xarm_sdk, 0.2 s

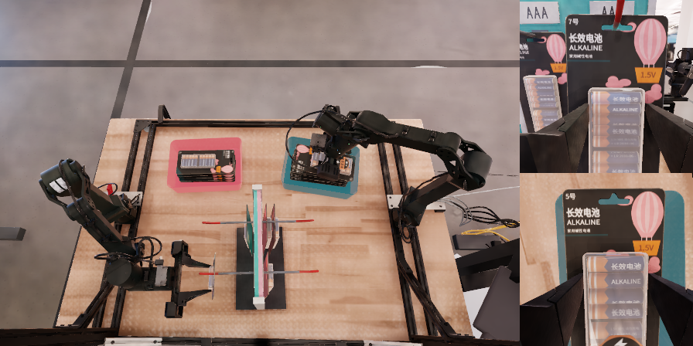R 153 -182 139, 11 30 -95, 98 -20 5, 56. L -220 135 224, 3 -100 5, -100 -3 -1, 50. Camera -312 -7 1026, 42 2 -91, 1 -100 -1
right.set_servo_cartesian([153.2, -182.3, 139.4, 177.2, -18.2, 79.2])
right.set_gripper_position(593)
left.set_servo_cartesian([-220.1, 135.1, 223.5, -8.6, -86.9, 100.1])
left.set_gripper_position(533)

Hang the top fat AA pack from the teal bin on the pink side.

right.set_servo_cartesian([145.6, -183.2, 142.3, 176.4, -19.9, 79.9])
right.set_gripper_position(158)
left.set_servo_cartesian([-220.0, 122.3, 222.2, -5.4, -85.3, 96.9])
left.set_gripper_position(96)
